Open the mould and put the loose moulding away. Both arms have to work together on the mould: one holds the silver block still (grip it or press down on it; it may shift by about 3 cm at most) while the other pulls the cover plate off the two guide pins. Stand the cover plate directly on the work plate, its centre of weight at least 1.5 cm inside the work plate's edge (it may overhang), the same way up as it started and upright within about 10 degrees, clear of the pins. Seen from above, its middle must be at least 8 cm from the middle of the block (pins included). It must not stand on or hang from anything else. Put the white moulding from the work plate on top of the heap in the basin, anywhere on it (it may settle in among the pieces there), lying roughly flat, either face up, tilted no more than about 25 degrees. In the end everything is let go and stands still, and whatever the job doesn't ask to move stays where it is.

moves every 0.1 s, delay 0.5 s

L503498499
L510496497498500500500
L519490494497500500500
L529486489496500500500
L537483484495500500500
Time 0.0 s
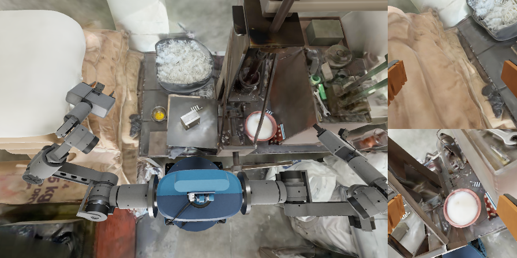C573 R629678308494562578585544471068 L412679352500563578585541467068

L543483479495499500500
L549485474494499501500
L551487470494499503500
L550491467494498503500
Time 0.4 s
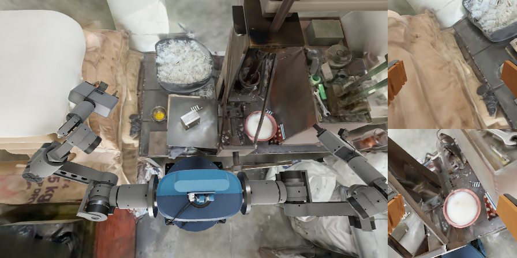C573 R629678308494562578585544471068 L418676350501565576586539466068

L549496466494498504500
L545501466495497505500
L539504469496497504500
L531506474497498504500
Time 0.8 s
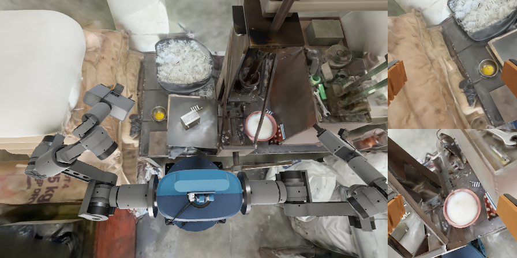C573 R629678308494562578585544471068 L437668341500571570587535464068

L522506481497498503500
L513505489498498502500
L505503496
L500502500
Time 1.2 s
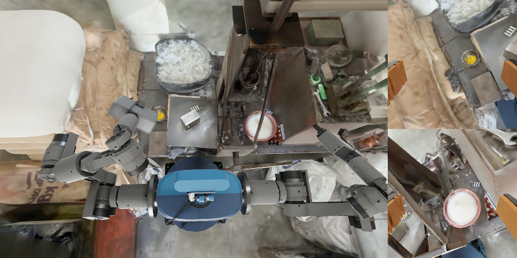C573 R629678308494562578585544471068 L458666327495576564587536465068

hold
hold
hold
L502504503
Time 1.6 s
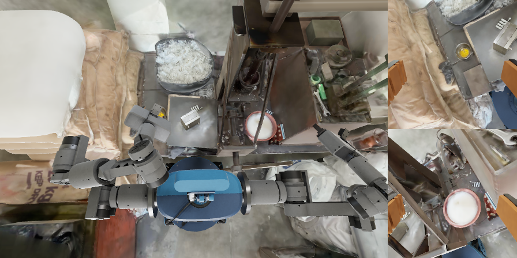C573 R629678308494562578585544471068 L466667320491578562586537466068

L507510512498499497500
L514520524495499494500
L520531533493499492500
L525541538491498490500
L529550541490497488500
L532559540489496487500
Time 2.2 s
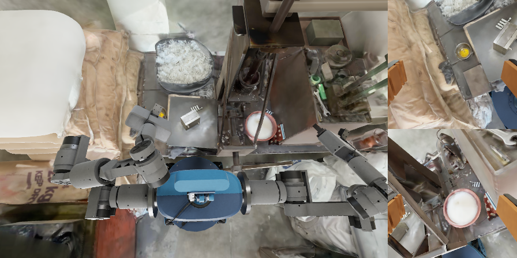C573 R629678308494562578585544471068 L467668321491578561587536466068

L534564537488495487500
L533570532487495488500
L532571524488495488500
L530566517489495489500
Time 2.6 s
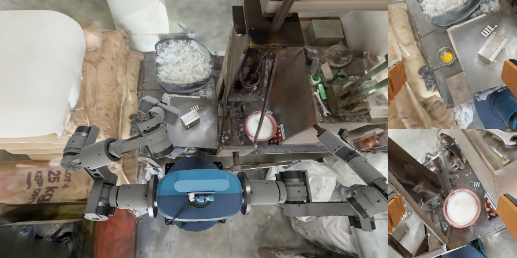C573 R629678308494562578585544471068 L476683336502585553592520466068

L526561511489495491500
L522551506491495492500
L516540502493497494500
L509522500496499497500
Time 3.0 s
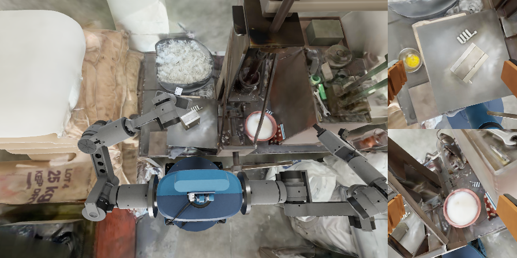C573 R629678308494562578585544471068 L490710352516591538596495472068

L503508499
L501502500
hold
hold
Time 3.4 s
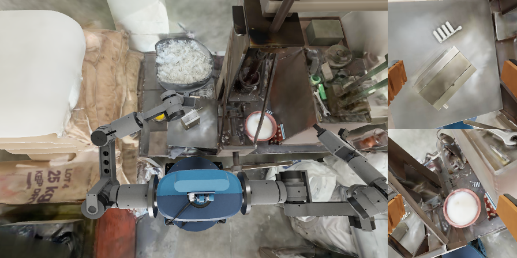C573 R629678308494562578585544471068 L501734357527592527596478481068

hold
hold
R500500500500500500460 L500501500500500500460
R500500500500500500460 L500501500500500500460
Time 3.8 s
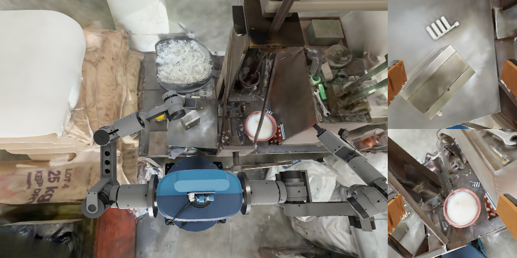C573 R629678308494562578585544471068 L502738357528593525595476483068

R500500500500500500460 L500500500500500500460
R500500500500500500468 L500500499500500500468
R500500500500500500493 L500500500500500500493
hold
hold
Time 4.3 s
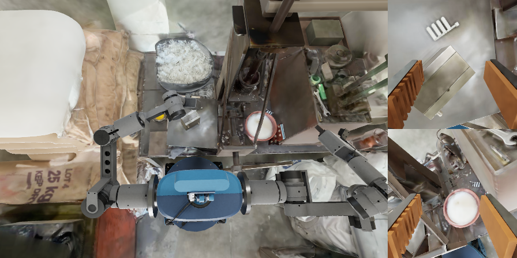C573 R629678308494562578585544471037 L502738357528593525595476483038

hold
hold
hold
hold
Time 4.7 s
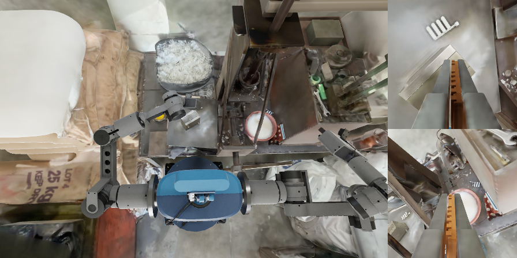C573 R629678308494562578585544471000 L502738357528593525595476482000

hold
L501503502498497498500
L506512509494491495500
L511523516490485492500
L514534520487480489500
L512542522485476489500
L509547520484475490500
L506545516485477491500
L502538511488482494500
L501524506493489497500
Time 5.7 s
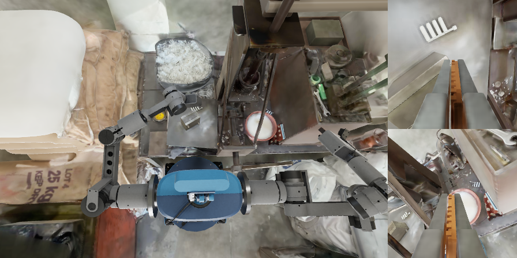C573 R629678308494562578585544471000 L505745362534592521594465502000

L501509502498496499500
hold
hold
hold
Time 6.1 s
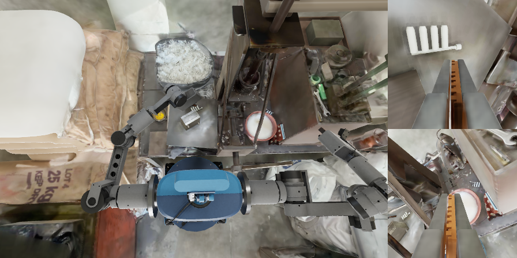C573 R629678308494562578585544471000 L508763371541590514579457543000

hold
L500508501
L502522501
L502524501
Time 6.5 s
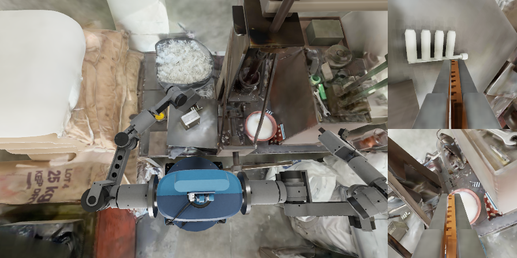C573 R629678308494562578585544471000 L509768371542590513575457550000

L501512500
L500503499
hold
hold
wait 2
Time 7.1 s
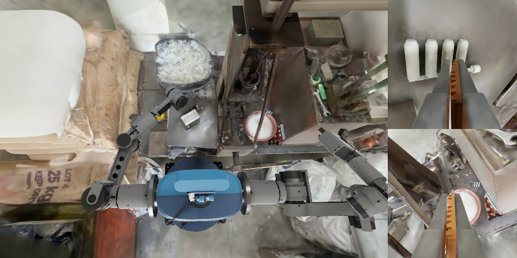C573 R629678308494562578585544471000 L509775372542590513575457550000

L500501500
L501502500
L500502500
L500503500
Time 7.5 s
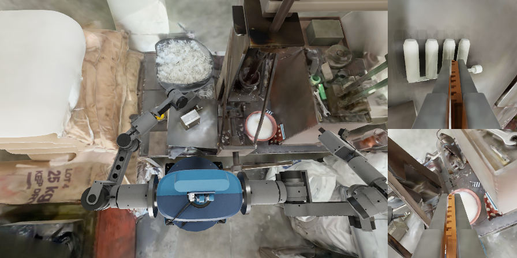C573 R629678308494562578585544471000 L509775372542590513575457550000

L500503500
L500502500
L500502501
L501503500
L501503499
L500500500
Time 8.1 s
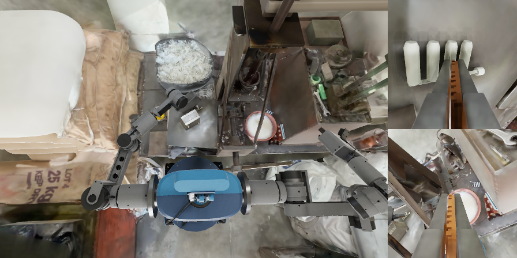C573 R629678308494562578585544471000 L509776372542590513575457550000

L500500500
L500500499
L500499499
L500498500
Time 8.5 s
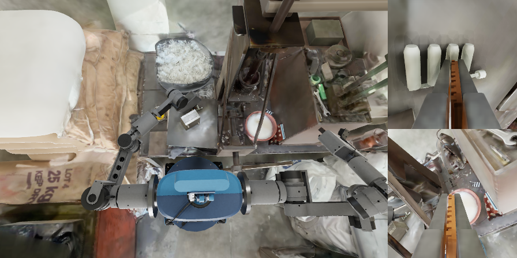C573 R629678308494562578585544471000 L509777372542589514575457550000

hold
hold
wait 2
L499500500
L499501501
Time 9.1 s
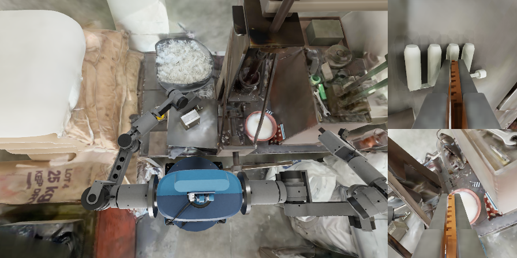C573 R629678308494562578585544471000 L509777372542590513575457550000

L498501501
L497500501
L497500502
L496500503
L492500505
L489501507
L492501505
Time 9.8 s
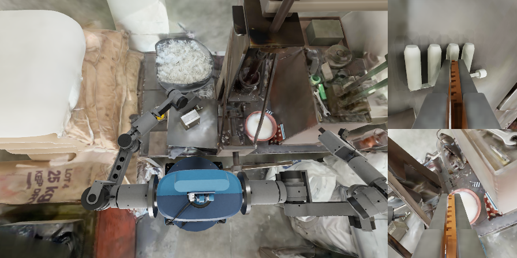C573 R629678308494562578585544471000 L509777372542590513575457550000

L492500504
L491500505
L492500505
L492500505
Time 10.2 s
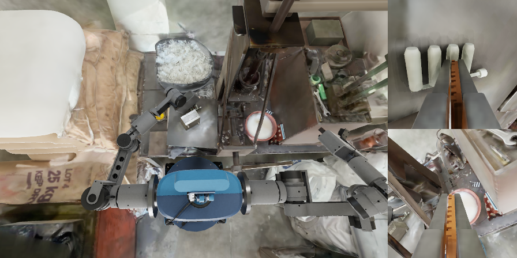C573 R629678308494562578585544471000 L507777374542590513575457550000

L492500505
L492500504
L494500503
L494500504
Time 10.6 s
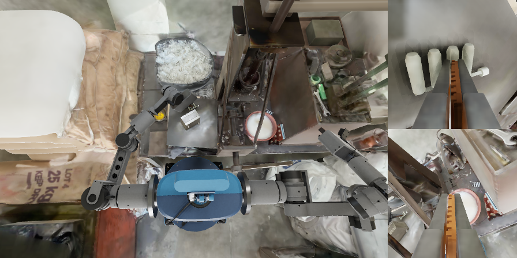C573 R629678308494562578585544471000 L503777376542590513575457550000

L495500503
L495501503
L495500503
L496500502
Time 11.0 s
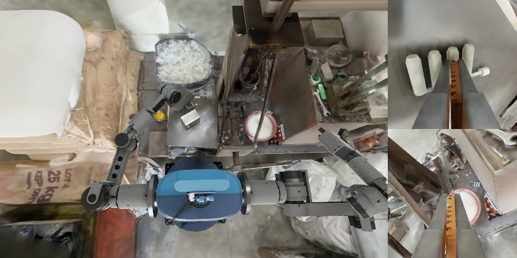C573 R629678308494562578585544471000 L500777377542590514575457550000

L496501502
L497500502
L497500501
L497500501
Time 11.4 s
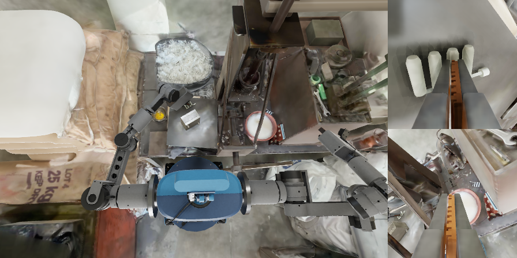C573 R629678308494562578585544471000 L498777379542590514575457550000

L497500502
L498501501
L498500501
L497500501
